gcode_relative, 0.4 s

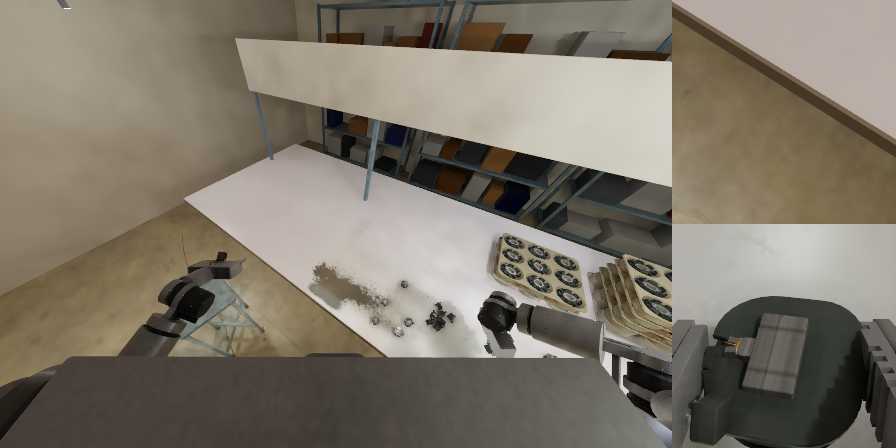R 234 -604 68, -26 -29 -92, -96 17 22, 33. L 509 421 246, 76 -1 -66, -1 -100 1, 78. Base. Camera 80 -1 918, 69 0 -72, 0 -100 1

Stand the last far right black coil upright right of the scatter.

T1 G91 G1 X-94.5 Y-83.5 Z-21.4 A-21.5 B-3.8 C-25.9 S0.0
T2 G91 G1 X0.0 Y0.0 Z0.0 A0.0 B0.0 C0.0 S76.7
